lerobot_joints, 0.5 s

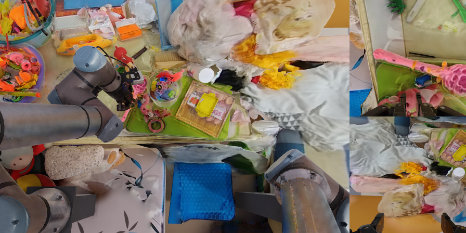R joints 45 -127 110 -95 -71 -41, 376 -478 634, 49 -2 -87, -1 100 -2, 87. L joints 48 -68 132 -162 -99 54, 401 179 160, -2 -20 -98, 99 -11 0, 17. Camera 80 4 958, 31 0 -95, 0 -100 0
{"right_j1.pos": 45.4, "right_j2.pos": -126.9, "right_j3.pos": 109.6, "right_j4.pos": -94.9, "right_j5.pos": -70.5, "right_j6.pos": -41.3, "right_grip.pos": 99, "left_j1.pos": 47.9, "left_j2.pos": -67.6, "left_j3.pos": 132.3, "left_j4.pos": -161.6, "left_j5.pos": -99.1, "left_j6.pos": 54.1, "left_grip.pos": 19}

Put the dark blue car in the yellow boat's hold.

{"right_j1.pos": 45.4, "right_j2.pos": -126.9, "right_j3.pos": 109.6, "right_j4.pos": -94.9, "right_j5.pos": -70.5, "right_j6.pos": -41.3, "right_grip.pos": 100, "left_j1.pos": 47.4, "left_j2.pos": -64.2, "left_j3.pos": 132.4, "left_j4.pos": -165.2, "left_j5.pos": -99.1, "left_j6.pos": 53.6, "left_grip.pos": 70}
